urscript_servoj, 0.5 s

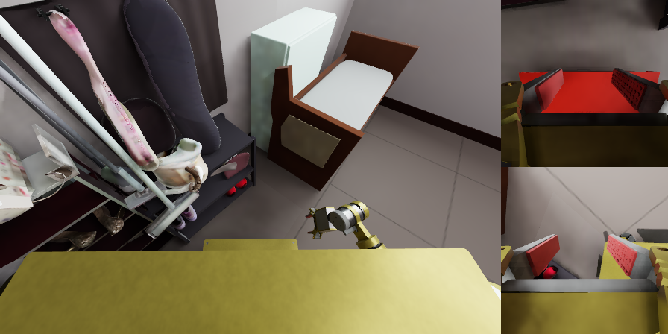R joints -111 93 -117 112 -6 -84 -65, 298 -298 -288, 13 16 -98, -99 3 -13, 70. L joints -45 -89 93 -74 22 23 -62, 24 529 -499, 14 11 -98, 63 -77 1, 71. Torso joints 11. Base. Camera 63 -2 596, 55 0 -83, -1 -100 0
servoj([-1.9343, 1.6209, -2.0469, 1.9604, -0.1106, -1.4628, -1.1370]) # right
rq_move(39) # right
servoj([-0.7904, -1.5492, 1.6273, -1.2891, 0.3784, 0.3939, -1.0811]) # left
rq_move(36) # left
set_torso([0.011])
set_base([0.000, 0.000, 0.0000])

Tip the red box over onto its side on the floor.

rq_move(35) # right
servoj([-0.7278, -1.5940, 1.6436, -1.4005, 0.4253, 0.4565, -1.0695]) # left
rq_move(33) # left
